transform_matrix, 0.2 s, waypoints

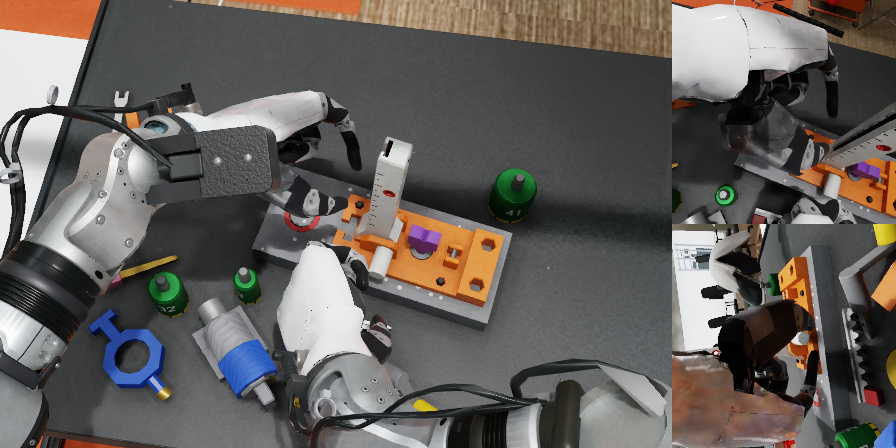R 323 -23 59, 45 -43 -79, 51 85 -17, 27, tips 11 84 183, 0 125 182, -11 82 116, -28 85 117, -46 87 119. L 413 3 126, -13 -69 -72, -99 17 1, 31, tips 6 -79 184, -4 -128 181, -16 -84 118, -33 -83 117, -51 -87 118. Camera 93 -33 765, 40 6 -91, 14 -99 0
right matrix: -0.738 0.505 0.448 0.323 0.320 0.845 -0.428 -0.023 -0.595 -0.173 -0.785 0.059; gripper: 0.027; thumb: 0.011 0.084 0.183; index: 0.000 0.125 0.182; middle: -0.011 0.082 0.116; ring: -0.028 0.085 0.117; little: -0.046 0.087 0.119
left matrix: -0.108 -0.986 -0.126 0.413 -0.708 0.165 -0.686 0.003 0.697 0.015 -0.716 0.126; gripper: 0.031; thumb: 0.006 -0.079 0.184; index: -0.004 -0.128 0.181; middle: -0.016 -0.084 0.118; ring: -0.033 -0.083 0.117; little: -0.051 -0.087 0.118

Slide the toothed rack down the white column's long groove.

right matrix: -0.688 0.617 0.382 0.320 0.511 0.785 -0.349 -0.017 -0.515 -0.045 -0.856 0.060; gripper: 0.025; thumb: 0.011 0.085 0.182; index: 0.000 0.124 0.182
left matrix: -0.107 -0.986 -0.126 0.413 -0.709 0.165 -0.686 0.003 0.697 0.016 -0.717 0.126; gripper: 0.038; thumb: 0.006 -0.080 0.184
